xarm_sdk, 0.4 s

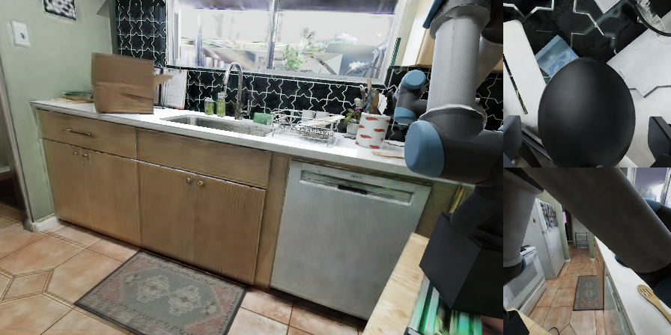R 790 -43 217, 88 -22 -42, -44 -70 -55, 85. Camera -536 486 263, 94 11 -33, 15 -98 10
arm.set_servo_cartesian([790.0, -43.3, 216.8, -127.2, -45.9, -75.6])
arm.set_gripper_position(849)

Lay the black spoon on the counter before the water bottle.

arm.set_servo_cartesian([792.1, -46.0, 214.8, -127.5, -46.0, -75.3])
